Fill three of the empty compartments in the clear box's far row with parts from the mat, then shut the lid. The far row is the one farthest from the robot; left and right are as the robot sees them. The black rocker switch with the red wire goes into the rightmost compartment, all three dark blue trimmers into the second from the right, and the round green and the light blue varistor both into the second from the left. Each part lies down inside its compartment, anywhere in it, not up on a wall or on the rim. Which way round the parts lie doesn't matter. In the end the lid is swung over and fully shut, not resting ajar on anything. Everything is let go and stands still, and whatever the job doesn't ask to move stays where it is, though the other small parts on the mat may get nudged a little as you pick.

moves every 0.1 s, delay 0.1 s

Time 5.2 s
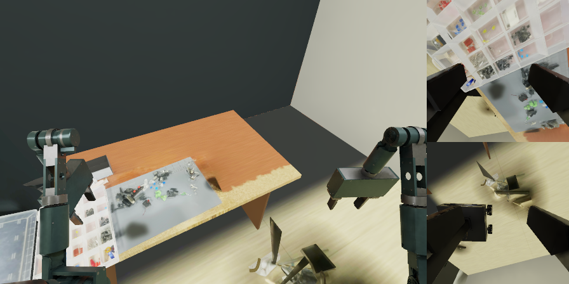C541 R608650342501600499600499502080e617633279 L397653341500600495500505600080e418633281 E500541

B509498491
hold
hold
hold
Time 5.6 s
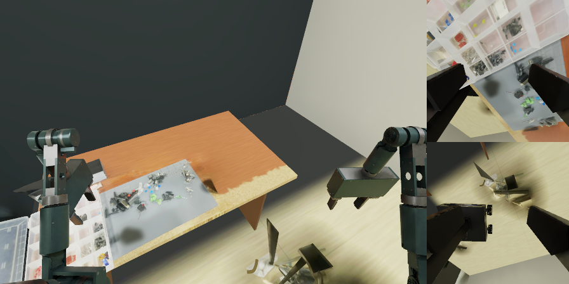C541 R605647341501600499600499502080e613631279 L394651341500600495500505600080e415631282 E500541

hold
hold
L501500502500502500500e499500500
L502500508502508500500e496500501
L504500515503516501500e492501502
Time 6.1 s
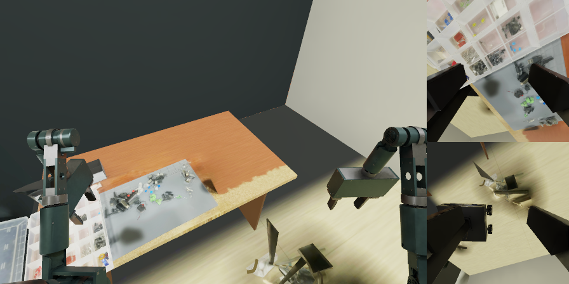C541 R605647341501600499600499502080e613631279 L394650342500600496503504600080e414631282 E500541

L508499520504523502500e488501503
L511500524505529502500e485501504
L514501526505534503500e482500504
L518503526504538504500e480500505
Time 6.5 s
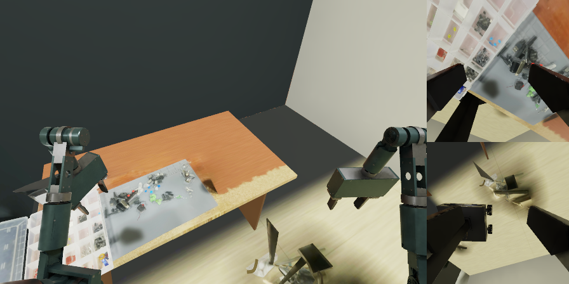C541 R605647341501600499600499502080e613631279 L399650351498600503541498591080e409631283 E500541

L522505524503540504500e479499505
L524508521503542504500e478498505
L526512517502543504500e477498505
L527516511500543503500e477497505
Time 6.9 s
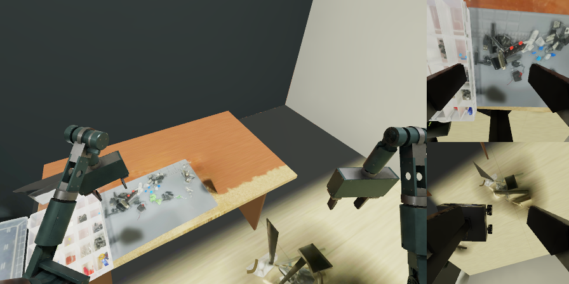C541 R605647341501600499600499502080e613631279 L410653361498599511588497548080e400630285 E500541

L526518506499542504500e478496505
L524520501498538504500e479496504
L521522496497535503500e481496504
L517522493497532502500e483496503
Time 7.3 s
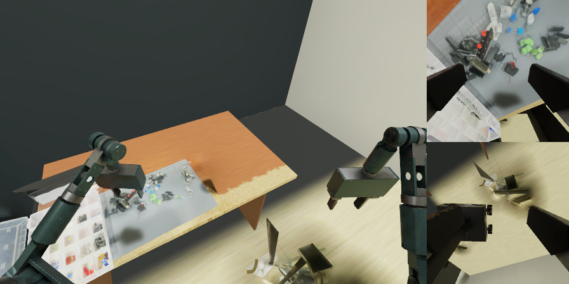C541 R605647341501600499600499502080e613631279 L422662363500600510599502486080e391629287 E500541

L514521491497527502500e485496502
L510517491497521502500e488497502
L507513493497515501500e492497502
L504508496498509500500e496498501
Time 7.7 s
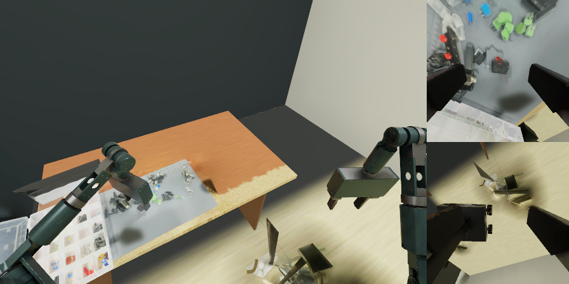C541 R605647341501600499600499502080e613631279 L428670359501600505587502450080e385628288 E500541

L501503499500503500500e498500500
hold
hold
hold
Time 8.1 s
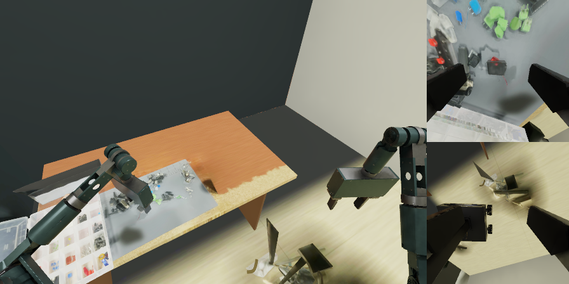C541 R605647341501600499600499502080e613631279 L428671359501600504584502445080e384627288 E500541

hold
L501502499499500500460
L501504498499500500460
L501504499499500500482
L500505500499500500495
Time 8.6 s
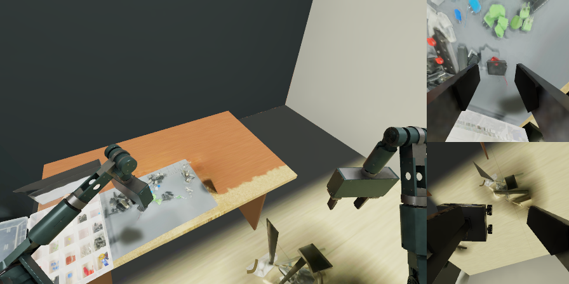C541 R605647341501600499600499502080e613631279 L428672359501600504584501446043e384627288 E500541

L500506500
L500507500499500501500
L500509500
L500509500498500500500
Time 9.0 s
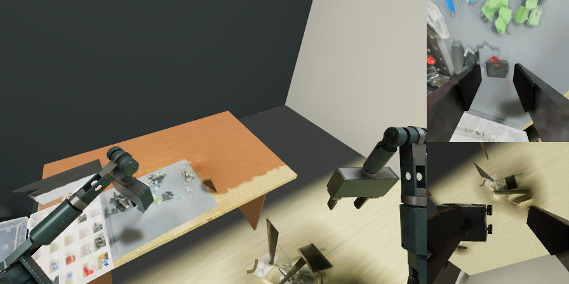C541 R605647341501600499600499502080e613631279 L428675358500600502584501446040e384627288 E500541

L500506499498500500494
L500503500500500500494
L500501500500500500486
L500500500500500500488
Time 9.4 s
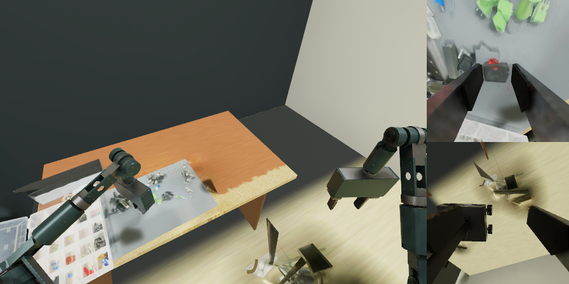C541 R605647341501600499600499502080e613631279 L428677358500600501584500446032e385627288 E500541

L500500501500500500494
L500501500500500500494
L500500500500500500494
L500491500500500500504
L500482500
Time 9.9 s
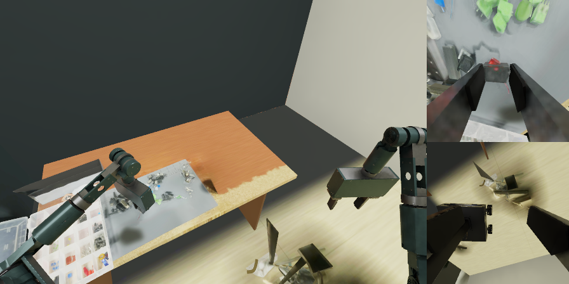C541 R605647341501600499600499502080e613631279 L428677358499600500584501446029e385627289 E500541

L485470503
L470460506
L480476505
L495495502
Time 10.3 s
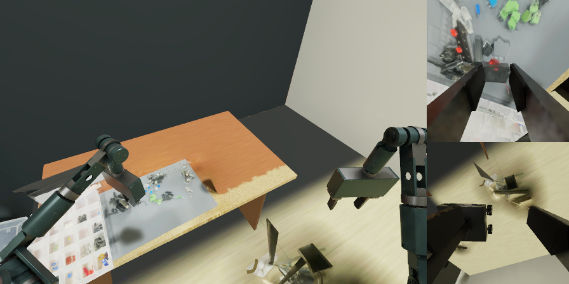C541 R605647341501600499600499502080e613631279 L421665359500600500584500446029e382625291 E500541

hold
hold
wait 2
L495499504500496500500e501499501
L479498512500484500500e500499501
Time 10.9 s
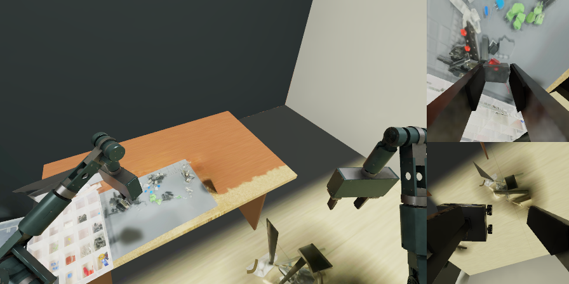C541 R605647341501600499600499502080e613631279 L419664360500600501585501447029e381624292 E500541

L459498519501470500500e500500499
L444498520502460500500e500501497
L436501515501455499500e500502496
L436504508500454499500e501501497
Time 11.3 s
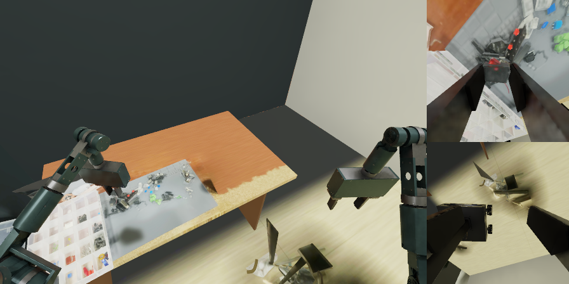C541 R605647341501600499600499502080e613631279 L401663367499600502600501494029e381624291 E500541

L442505501499458499500e501501498
L455506497498468498500e501500498
L473505497499481499500e501500499
L491502498500493500500e501500500
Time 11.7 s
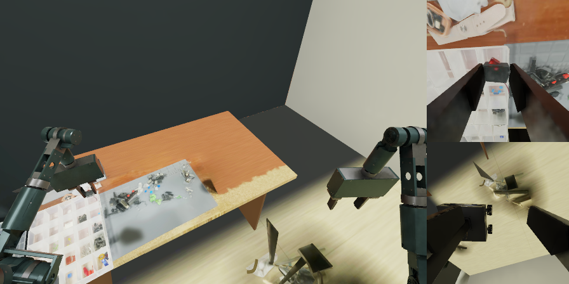C541 R605647341501600499600499502080e613631279 L378665368500600500588500548029e381625289 E500541

hold
hold
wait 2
L501505502
L502511503
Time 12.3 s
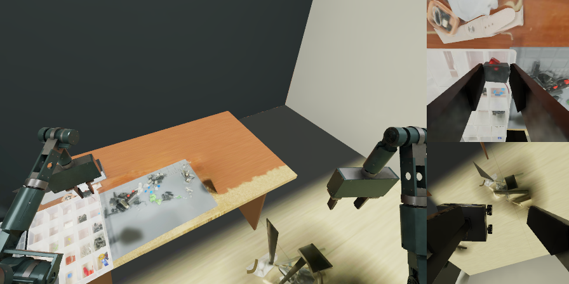C541 R605647341501600499600499502080e613631279 L377666368500600500586500551029e381625289 E500541

L501510501
L500507499
L500504499499500500514
L500501500499500500506
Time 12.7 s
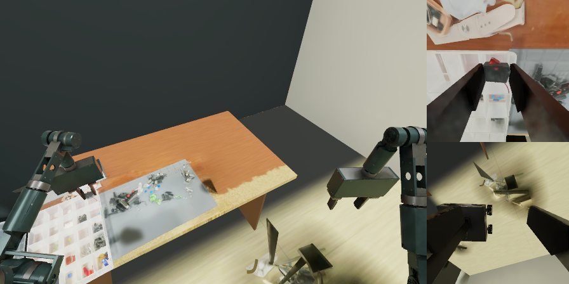C541 R605647341501600499600499502080e613631279 L377669369500600500586500551034e382625289 E500541

hold
hold
hold
hold
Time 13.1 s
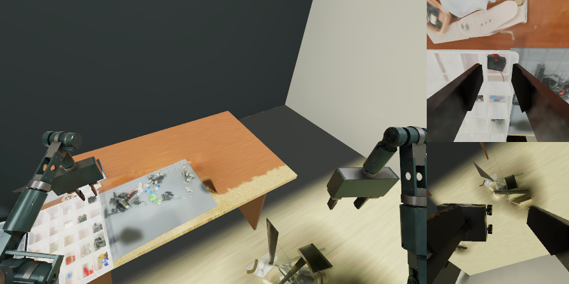C541 R605647341501600499600499502080e613631279 L377670368500600499586501551036e382625289 E500541

hold
L500496500
L500492500
L516476502501500500477
L531461504501500500477
L521476505501501499493
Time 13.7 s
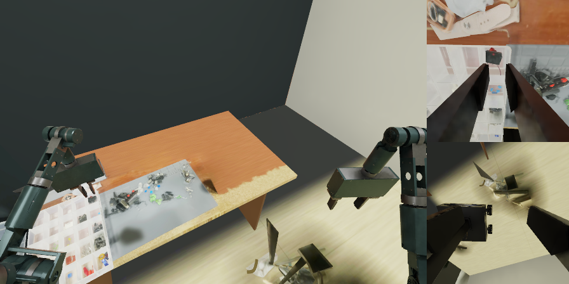C541 R605647341501600499600499502080e613631279 L381663368499600499586501551017e383624291 E500541

L505494503
hold
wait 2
L525512506499509500500e512500503
L582536515499529500500e538502506
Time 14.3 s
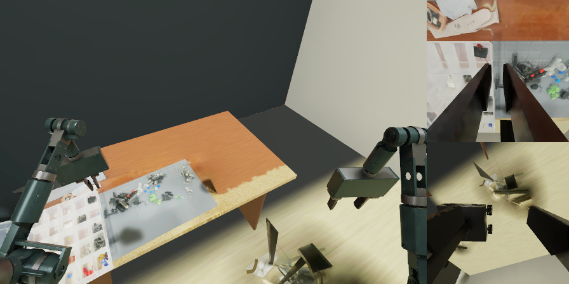C541 R604647341501600499600499502080e613631279 L387659370500600500588500548014e388623293 E500541

L625547515499544500500e556501506
L605533506500536500500e547499505
L545512500500514500500e520499501
L507502500
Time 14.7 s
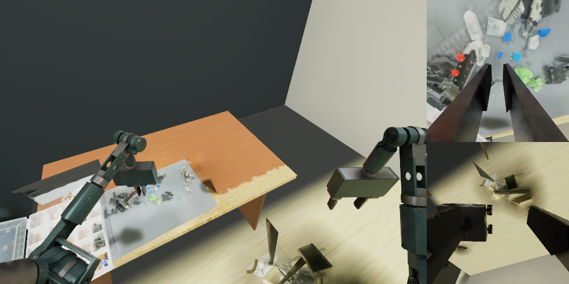C541 R605647341501600499600499501080e613631279 L427674374501600500600499501014e404623295 E500541

hold
hold
hold
L497505497499500500500
L494510495497500500500
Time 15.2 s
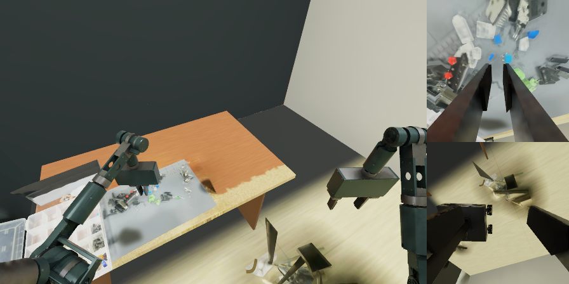C541 R604647341501600499600499502080e613631279 L428674374500600500600500501014e405623295 E500541

L495507497
L498505499e490498503
L499506499499500501500e489497504
L498504503
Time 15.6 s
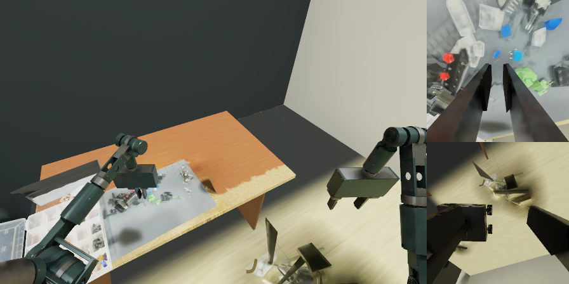C541 R604647341501600499600499502080e613631279 L426678373500600496600500501013e402623296 E500541

L500501506
L500500507
L500500506
L499500506e492493508
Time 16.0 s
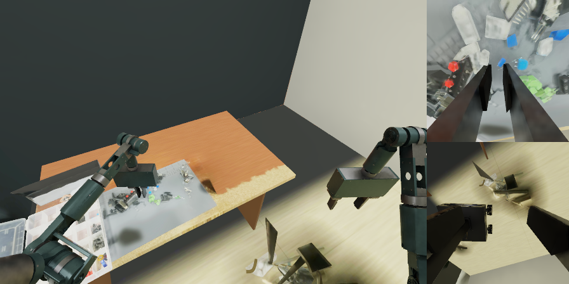C541 R604647341501600499600499502080e613631279 L425679375498600496600502502013e401621298 E500541

L500500507e491492508
L498500504
L499501501499500500500
L500502500
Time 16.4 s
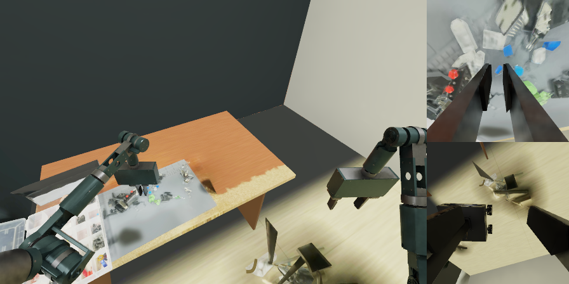C541 R604647341501600499600499502080e613631279 L425679377499600496600501501013e400619300 E500541

L500502500
L500501500500500500486
L500501500500500500486
L500501500500500500495
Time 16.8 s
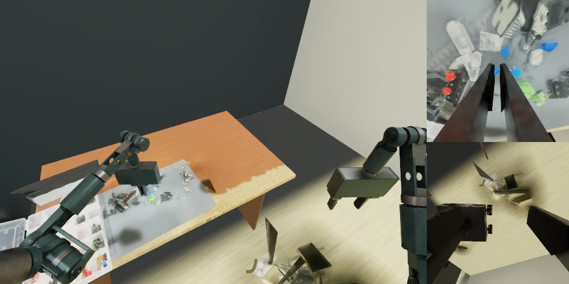C541 R604647341501600499600499502080e613631279 L426679377500600496600500501006e400619300 E500541

L500500500500500500495
L500500500500500500495
L500492500502500500495
L500483500505500499495
L485471495504500499495e481504495
L470462490e475500498
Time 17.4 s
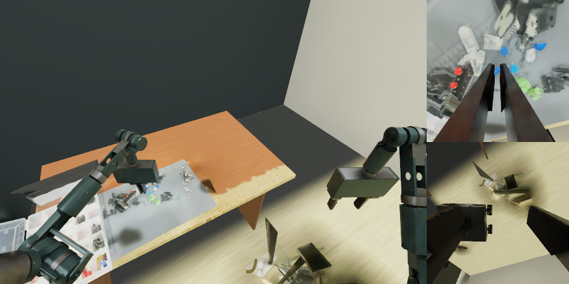C541 R605647341501600499600499502080e613631279 L425674377500600499600500501006e398620299 E500541

L464458491
L467458492
L481476496
L495495500
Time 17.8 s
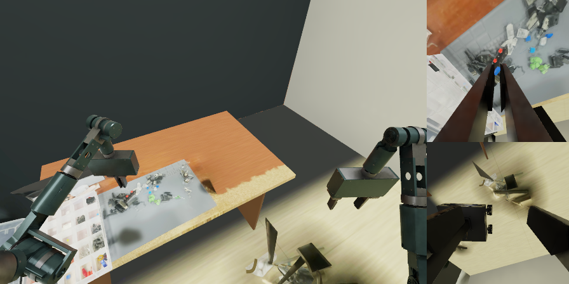C541 R604647341501600499600499502080e613631279 L411657373500600500600500502006e389619299 E500541

hold
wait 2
L475509497499491499495e489504492
L417528485499470499495e464514473
L372534472499456501495e447517456
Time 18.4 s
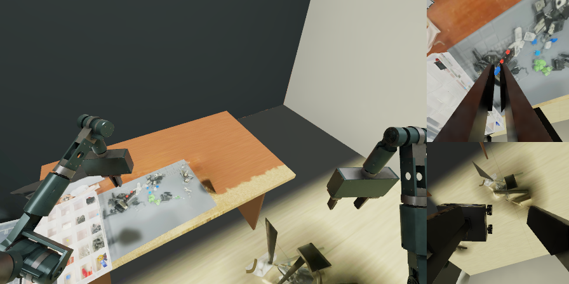C541 R605647341501600499600499502080e613631279 L401660372502600500599498514006e385620296 E500541

L392523471500465502495e457510463
L453508485500485501495e482504483
L493502497
L501500500
